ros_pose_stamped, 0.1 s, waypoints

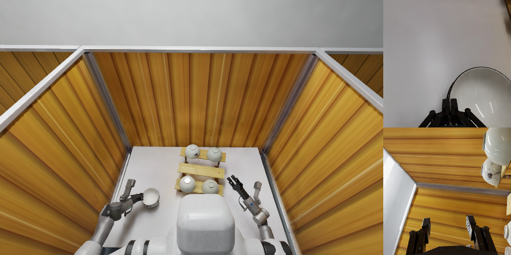R 404 -184 267, 73 60 32, 25 20 -95, 52. L 373 378 93, 66 -26 -71, -16 -97 20, 3. Camera -94 50 1219, 69 0 -72, 1 -100 0
right_pose: {position: {x: 0.4044, y: -0.1842, z: 0.2666}, orientation: {x: -0.527, y: 0.249, z: -0.351, w: 0.733}}
right_gripper: {position: 0.0524}
left_pose: {position: {x: 0.3734, y: 0.3785, z: 0.0927}, orientation: {x: 0.924, y: -0.041, z: 0.361, w: 0.123}}
left_gripper: {position: 0.0032}

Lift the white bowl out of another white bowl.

right_pose: {position: {x: 0.4037, y: -0.1850, z: 0.2656}, orientation: {x: -0.530, y: 0.250, z: -0.349, w: 0.731}}
right_gripper: {position: 0.0540}
left_pose: {position: {x: 0.3711, y: 0.3788, z: 0.0909}, orientation: {x: 0.924, y: -0.047, z: 0.360, w: 0.122}}
left_gripper: {position: 0.0000}
